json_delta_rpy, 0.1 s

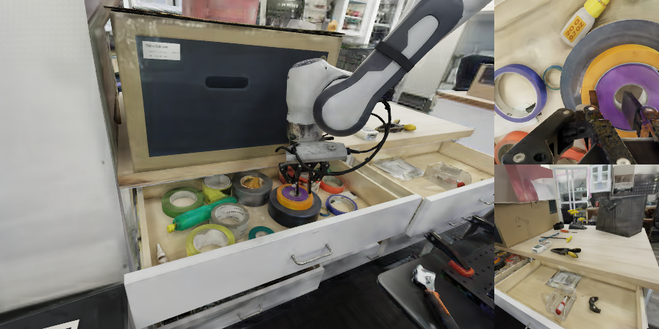R 466 288 -64, -6 -19 -98, 43 88 -19, 31. Camera 33 704 313, 78 -41 -48, -42 -90 9

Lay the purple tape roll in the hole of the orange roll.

{"arm": {"position": {"x": 1.1, "y": 0.8, "z": 2.3}, "grip": 0.45}}
